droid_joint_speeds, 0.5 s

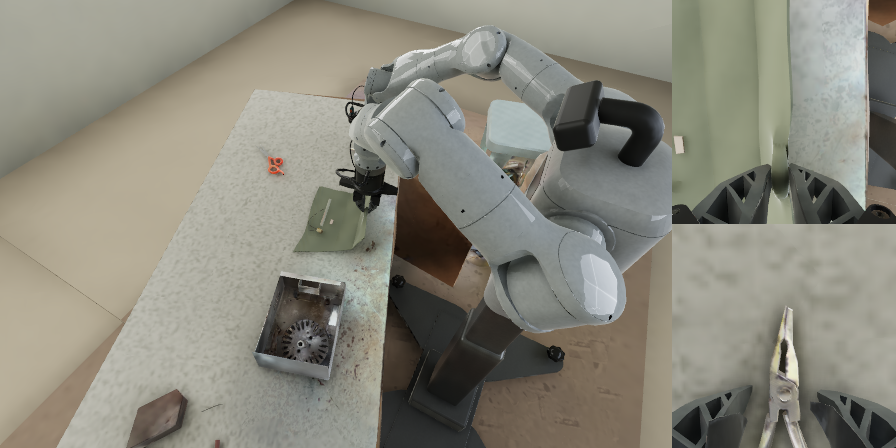R joints 9 -59 -64 -51 116 42 22, 546 -349 14, 14 5 -99, 29 -96 0, 43. L joints 150 100 -128 -80 -114 46 -19, 399 -53 78, -1 0 -100, -96 -28 1, 9. Camera 128 572 853, 32 -54 -78, -86 -51 0

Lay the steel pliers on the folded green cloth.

[0.01, -0.03, -0.07, 0.00, 0.06, -0.03, 0.02, 0.44, 0.07, 0.07, 0.24, 0.56, 0.44, -0.06, -0.73, 1.00]
